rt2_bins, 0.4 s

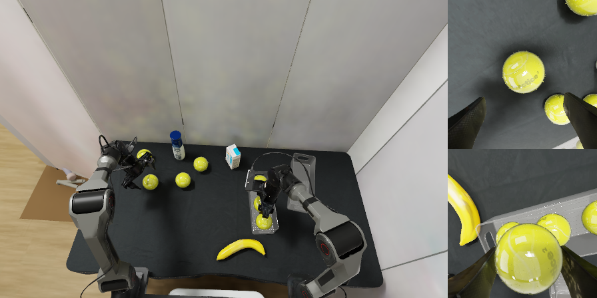R 282 -157 134, -4 8 -100, 98 -18 -5, 64. L 389 321 100, 4 -26 -97, 87 -47 16, 92. Camera -91 0 1060, 55 0 -83, 4 -100 2

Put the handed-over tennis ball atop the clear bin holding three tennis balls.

0 128 129 128 128 128 128 131 127 128 128 128 128 128 21
